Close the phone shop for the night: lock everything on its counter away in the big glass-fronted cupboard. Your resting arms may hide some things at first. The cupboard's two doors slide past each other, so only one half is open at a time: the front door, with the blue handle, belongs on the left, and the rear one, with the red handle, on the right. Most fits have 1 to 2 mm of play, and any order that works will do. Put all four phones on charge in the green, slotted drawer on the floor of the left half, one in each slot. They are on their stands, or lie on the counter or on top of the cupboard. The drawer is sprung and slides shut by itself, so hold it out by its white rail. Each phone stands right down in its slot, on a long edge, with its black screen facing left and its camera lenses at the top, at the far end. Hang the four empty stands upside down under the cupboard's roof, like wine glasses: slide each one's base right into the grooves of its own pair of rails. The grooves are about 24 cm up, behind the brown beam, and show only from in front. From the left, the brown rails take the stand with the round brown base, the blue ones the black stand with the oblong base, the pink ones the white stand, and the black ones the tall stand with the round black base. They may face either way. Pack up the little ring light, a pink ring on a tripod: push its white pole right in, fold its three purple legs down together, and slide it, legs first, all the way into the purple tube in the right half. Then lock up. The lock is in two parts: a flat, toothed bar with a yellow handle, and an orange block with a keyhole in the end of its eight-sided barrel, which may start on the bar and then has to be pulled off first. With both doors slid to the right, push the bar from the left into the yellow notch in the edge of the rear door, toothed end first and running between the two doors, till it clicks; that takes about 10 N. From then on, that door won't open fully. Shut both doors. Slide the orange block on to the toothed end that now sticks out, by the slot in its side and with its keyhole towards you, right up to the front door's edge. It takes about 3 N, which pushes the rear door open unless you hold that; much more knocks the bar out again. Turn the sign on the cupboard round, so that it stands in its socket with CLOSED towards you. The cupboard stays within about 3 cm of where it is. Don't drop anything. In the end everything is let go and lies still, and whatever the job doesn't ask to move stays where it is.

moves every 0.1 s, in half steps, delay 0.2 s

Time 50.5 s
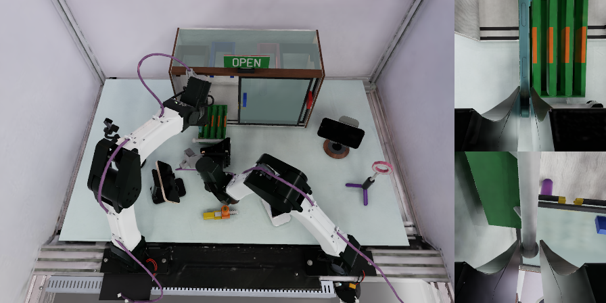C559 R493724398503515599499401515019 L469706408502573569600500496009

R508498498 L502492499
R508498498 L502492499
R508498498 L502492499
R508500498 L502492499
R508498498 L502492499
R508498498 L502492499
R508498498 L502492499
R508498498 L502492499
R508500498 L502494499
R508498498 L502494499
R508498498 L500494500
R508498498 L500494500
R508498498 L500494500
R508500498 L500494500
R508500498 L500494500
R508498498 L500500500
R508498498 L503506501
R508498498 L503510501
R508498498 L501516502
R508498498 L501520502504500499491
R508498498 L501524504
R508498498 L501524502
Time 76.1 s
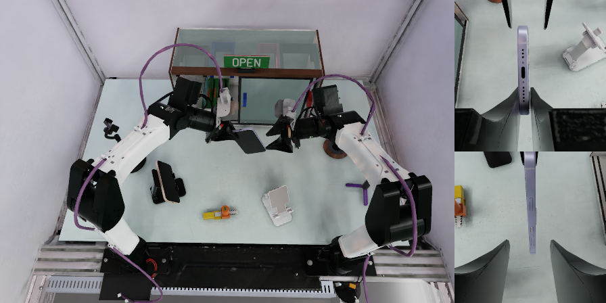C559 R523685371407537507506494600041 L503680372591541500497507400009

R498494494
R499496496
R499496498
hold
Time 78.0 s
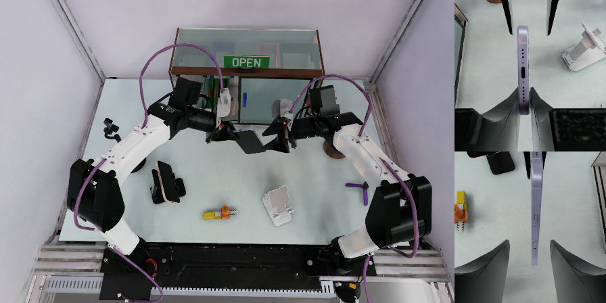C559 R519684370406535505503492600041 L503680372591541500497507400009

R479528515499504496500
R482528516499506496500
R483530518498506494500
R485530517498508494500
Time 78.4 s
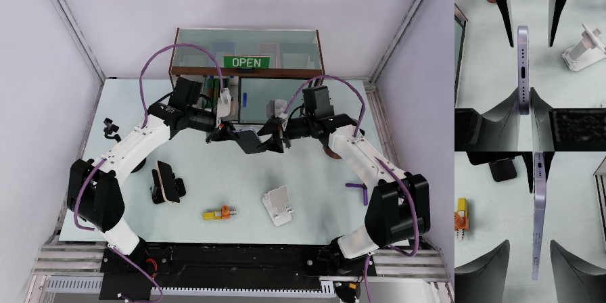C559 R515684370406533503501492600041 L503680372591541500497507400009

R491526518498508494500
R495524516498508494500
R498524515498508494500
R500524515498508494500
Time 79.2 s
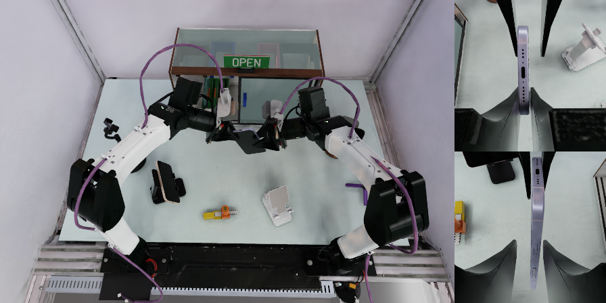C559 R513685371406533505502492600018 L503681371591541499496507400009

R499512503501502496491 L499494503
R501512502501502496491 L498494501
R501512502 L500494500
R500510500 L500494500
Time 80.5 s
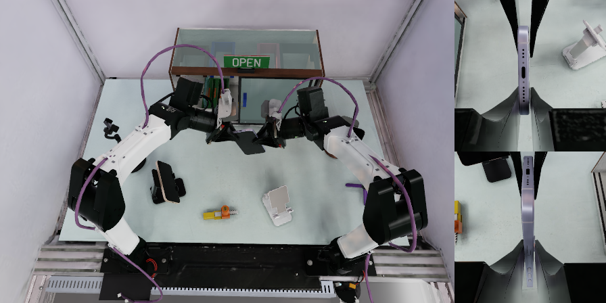C559 R513686373406534506504493600010 L503681372591542500497507400011

R502482499502498506491 L496506495
R499466503507496508491 L494510494496498508500
R499464503507496510491 L492512494496498508500
R496466501507496510491 L492510494496498508500
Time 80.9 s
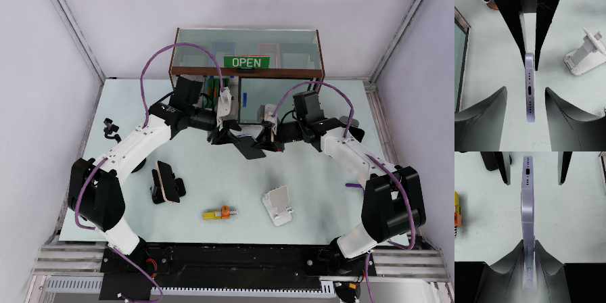C559 R513692372408539507505496600010 L504679372592538499495509401039

R496466501505496511491 L491510497496498508500
R496468501505496509491 L494508500497498505500
R497470503506496506491 L479498494499502504500
R497474503506498505491 L466488485501506502500
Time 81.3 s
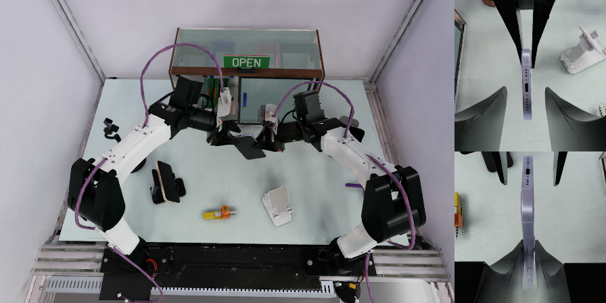C559 R513691372408538506504496600010 L504680371592540498495506400039

R497482503505498503491 L449474485
R500494500 L437460486501506497500
L436462489494502495500
R501504502 L440474489484500497500
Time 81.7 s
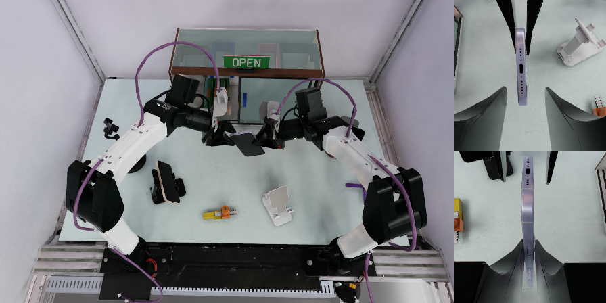C559 R512687372407535505503493600010 L499678370591542498495506400039

R501504504 L453490485466494498500
R501504502 L466496484454490500500
R487508546525512494491 L479502481441486500500
R473512588549524489491 L488510483433482500500
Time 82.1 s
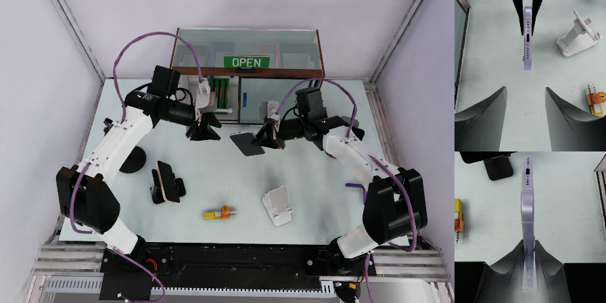C559 R512687372406535505503493600010 L489673371591542500499502400039

R454514607563530487491 L493518485425478501500
R440522603563532487491 L494520487420476500500
R443536572544526488491 L495516489418474499500
R454546548531522490491 L493512492418472499500
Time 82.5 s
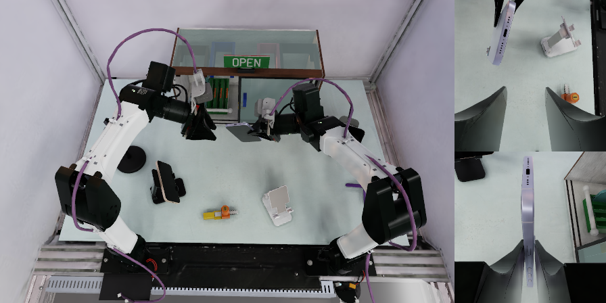C559 R508684380407534518508472596010 L486671369590544499509479403039

R477540532517518493491 L494508494415472497500
R493534525511516495491 L494506495415470497500
R501532523505514496491 L495506497413470496500
R503534518503512495491 L495504497411468497500
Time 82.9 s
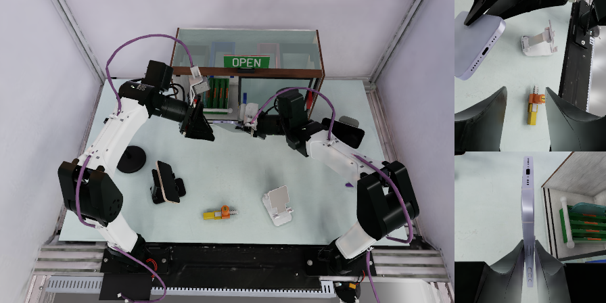C559 R500685385409532527511457590010 L485672368590544498522450417039

R504538513500510494491 L494502502408468495500
R504540511498510494491 L495500506406466496500
R503538510498510494491 L493500511405466496500
R502526506499506496491 L493498513402464495500
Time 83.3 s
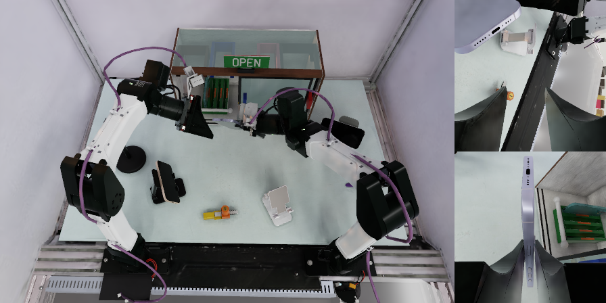C559 R500685386410532530513455588010 L483672368590543497535424445039

R499506504 L490498516402464495500
R499492503 L491498518402462495500
R499490503 L490500522404464494500
R498492501 L489500526406464494500
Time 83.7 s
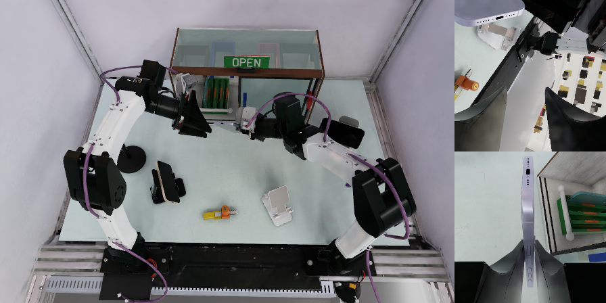C559 R501691387412535532515456589010 L481671370590543496542410485039

R497494499 L489502531408466493500
R499494498 L485504534410466493500
R499494498 L486504536411466490500
R499494498 L484506536413466490500
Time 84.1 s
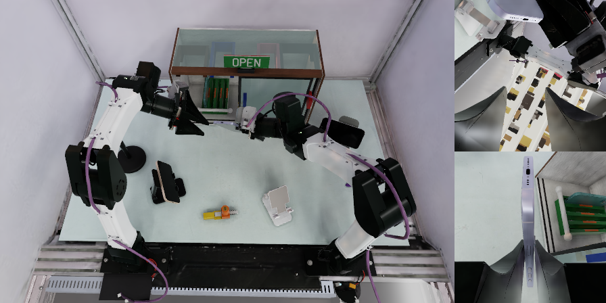C559 R501690388412534533515455588010 L479671374591542497541413527039

R499494498 L483510541415466489500
R499494498 L481516548417466488500
R499494498 L481524554425468488500
R499494498 L481530558435468487500
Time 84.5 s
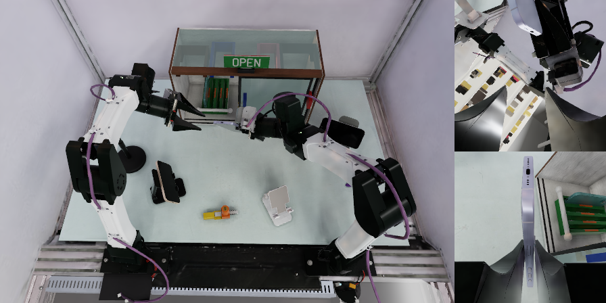C559 R501690388412534533515455588010 L476671379592539499532428561039

R499496498 L498530553453474490500
R499494498 L512530546466478492500
R499496498 L534540521470490493500
R499494498 L544546501472496492500
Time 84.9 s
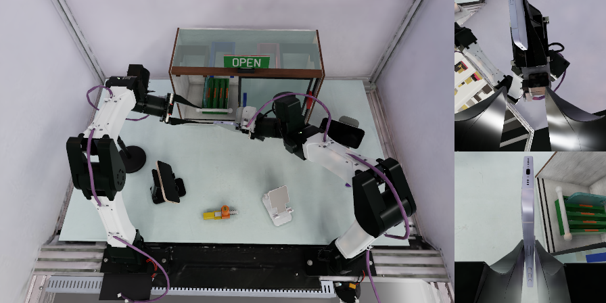C559 R501690388412534533515455588010 L473672386592538503520445581039

R499496498 L541536491479502494500
R500496500 L529524491486502494500
R500496500 L512508498494500494500
R500496500 L504508501494498495500
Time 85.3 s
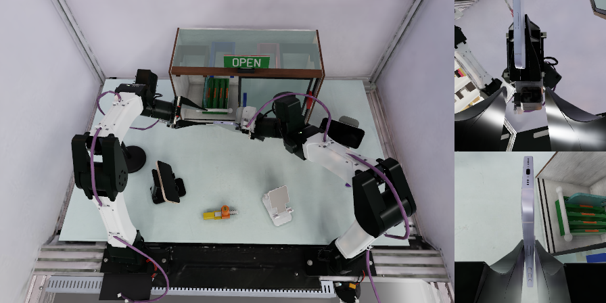C559 R500690387412534532515455588010 L478678387593537502517454587039

R500496500 L501508497494500495500
R501496502 L503510495494500495500
R501496502 L502506493494500495500
L503504495496500495500
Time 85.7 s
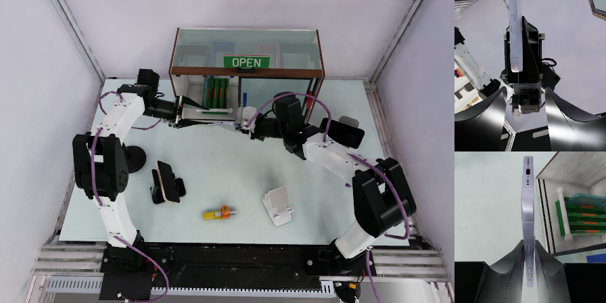C559 R500690387412534532515455588010 L479678387593537503516454587039

L501496497
L501490497
L501492497
L501494497
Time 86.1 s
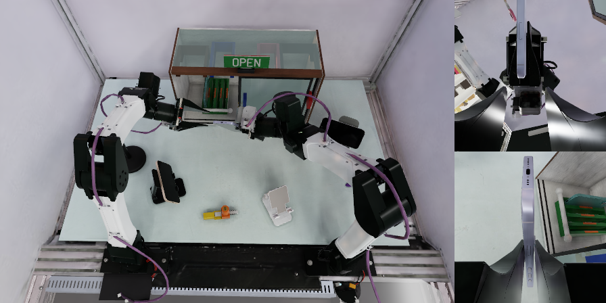C559 R500690387412534532515455588010 L479680387593536502515456589039

hold
hold
hold
hold
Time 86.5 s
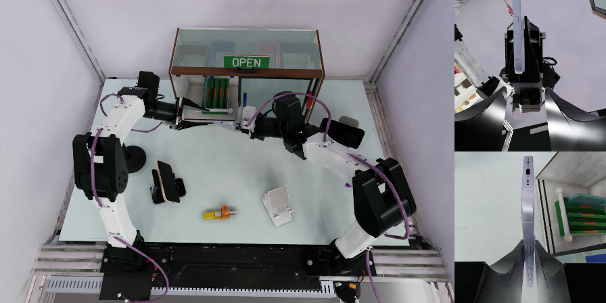C559 R500690387412534532515455588010 L479678387594534502514455588039

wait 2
L503512497
L507520496499500503500
L513524496
L518520498503498503500
L524514503505498503500
L527512506505498503500
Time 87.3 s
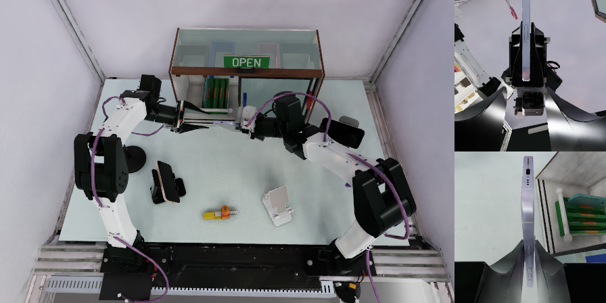C559 R500690387412534532515455588010 L480681386594534501515457589039

L528510510508496504500
L529512512506496505500
L525514513506496505500
L522512516506496506500
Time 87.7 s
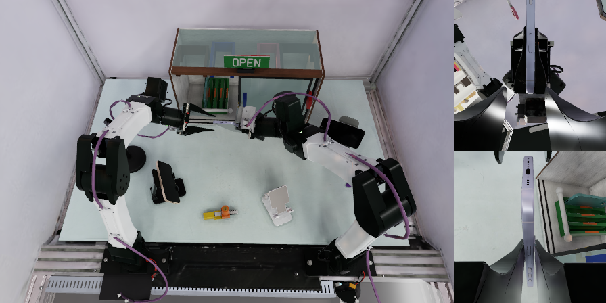C559 R500690387412534532515455588010 L484683384594533500515457589039

L517514515506494506500
L517518514504494507500
L517518514502494508500
L519514513504494507500
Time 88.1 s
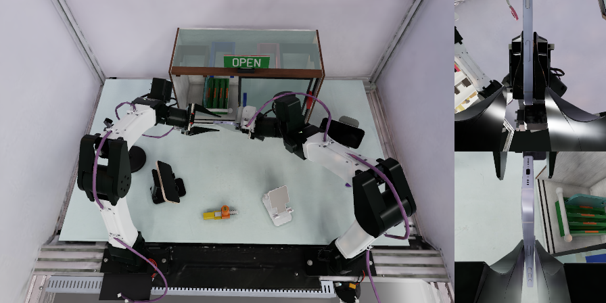C559 R500690387412534532515455588010 L488683385594533500515456588039

L513512515504494507500
L509512514504494507500
L502510514504494507500
L500510513504496507500
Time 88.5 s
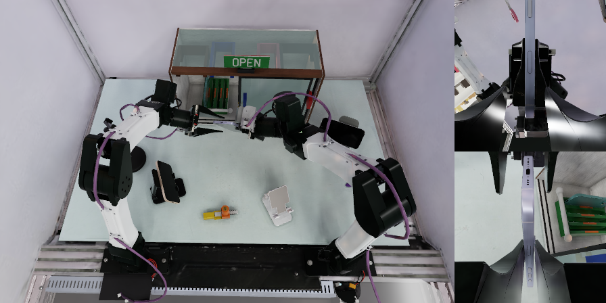C559 R500690387412534532515455588010 L490684385594533500515456589039

L499510511504496507500
L499510511504496505460
L501510510504496505460
L500506508503498503475
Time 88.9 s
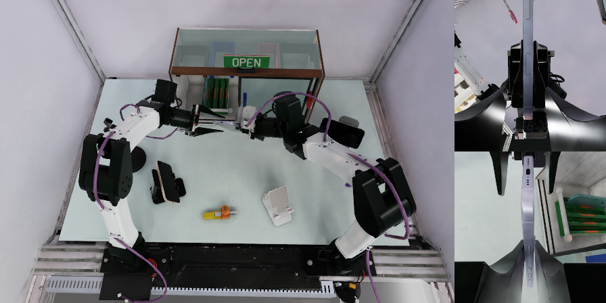C559 R500690387412534532515455588010 L490685385594534501515456589032

L500506506503498503491
L500506506503498503491
L500506506503498503491
L500506506
L499506504
L501504504
L501504504
L501504504
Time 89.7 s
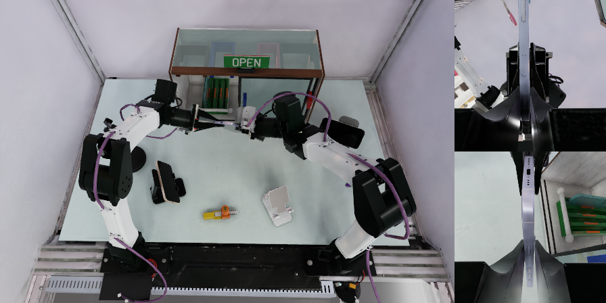C559 R500690387411534531514456589010 L490685386594534502514456588009

L501504502
L501504502
L501504502
L501504502
L501504502
L501504502
L500504500
L498504501
L498504501
L500504500
L498504501
L498504501
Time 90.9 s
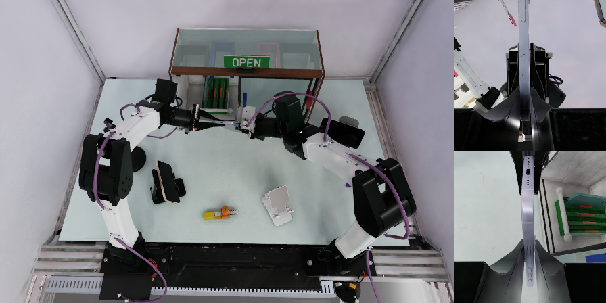C559 R500690387412534532515455588010 L491685386594534502514455588009

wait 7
R499498498500500500531
R499498498500500500531
R499500498500500500527
R503514495 L502482487492508488491
R505528494492500494500 L505474482491510484491
R505532494489500493500 L505474484490510482491
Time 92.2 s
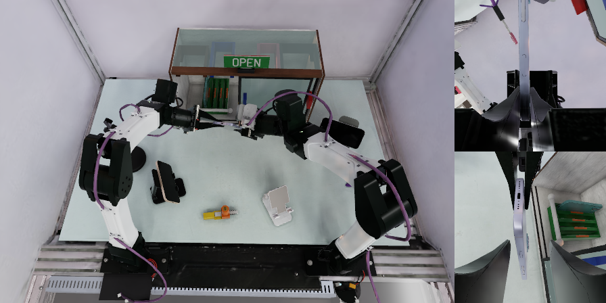C559 R500686388411530533516452586039 L490689388590542508514453587009

R505530494492500494500 L506472486492510482491
R505530494492500494500 L506472486495508483491
R505526494492500494500 L505472488495508485491
R516524484492498494500 L503474491496506487491
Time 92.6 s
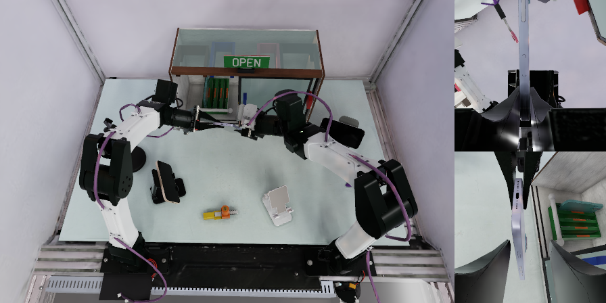C559 R500686388411531533516453587039 L490689388591542507515454588009

R530522474490494495500 L502480493499506490491
R546508465492494496500 L503484495500504492491
R561496460495494497500 L502490499
R581488477505506490500 L482486508511496509491
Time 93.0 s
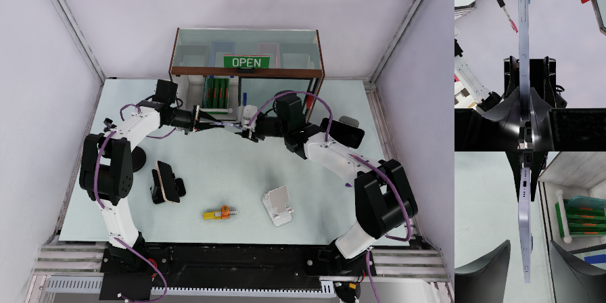C559 R501689386411534531514457589039 L490687386593537503515456588009

R589490495515516483500 L459482515524490522491
R574510523531526471505 L437470520535486533491
R557530543544532461505 L418458526547482542491
R532548576554540452500 L410444522553484550491
